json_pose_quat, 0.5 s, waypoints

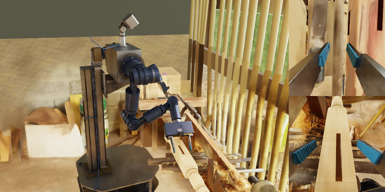R 229 -595 113, -12 -71 -69, -99 17 0, 91. L 572 309 64, 39 -21 -90, -20 -97 14, 38. Base. Head -6 51. Camera -442 -1749 914, 34 88 -34, 93 -36 0
{"right": {"position": [0.229, -0.595, 0.113], "rotation": [0.302, 0.593, -0.702, 0.253], "gripper": 0.091}, "left": {"position": [0.572, 0.309, 0.064], "rotation": [0.090, 0.971, -0.084, 0.206], "gripper": 0.038}, "base": [0.000, 0.000, 0.000], "head": [-0.096, 0.899]}

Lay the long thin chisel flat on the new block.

{"right": {"position": [0.219, -0.586, 0.194], "rotation": [0.247, 0.553, -0.723, 0.331], "gripper": 0.090}, "left": {"position": [0.584, 0.303, 0.041]}, "head": [-0.096, 0.896]}
